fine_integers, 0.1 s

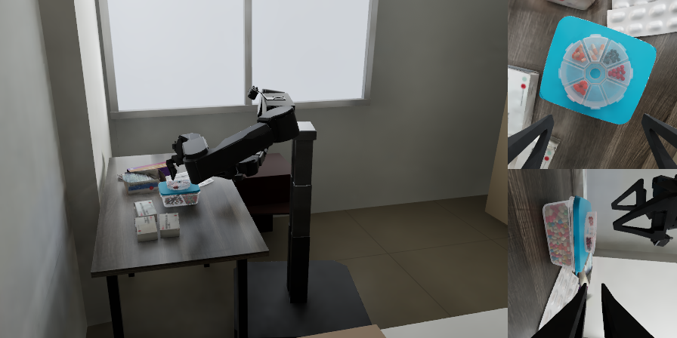R 378 -59 103, 97 24 -8, 7 6 100, 16. L 505 50 137, 17 -26 -95, -84 -55 0, 99. Base. Camera 289 1880 829, -4 -94 -34, -100 4 0
37821,-5935,10330,11023,14706,13112,1640,50524,4990,13705,26079,-14148,4123,9906,0,0,0

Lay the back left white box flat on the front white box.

37822,-5936,10324,11014,14715,13108,1674,50212,5220,13814,25780,-14582,4003,9448,0,0,-3
